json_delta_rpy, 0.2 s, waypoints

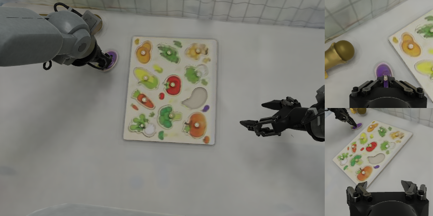R 429 -217 109, 25 57 -78, 70 -66 -26, 81. L 565 165 18, 28 -16 -95, -50 -87 0, 10. Camera 105 -37 1086, 31 4 -95, 12 -99 0

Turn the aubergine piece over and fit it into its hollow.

{"right": {"position": {"x": 0.4, "y": -0.2, "z": 1.3}, "rotation": {"roll": 0.7, "pitch": 0.0, "yaw": 0.0}, "grip": 0.91}, "left": {"position": {"x": -0.1, "y": 1.0, "z": -0.6}, "rotation": {"roll": -0.7, "pitch": 0.6, "yaw": -0.1}, "grip": 0.00}}
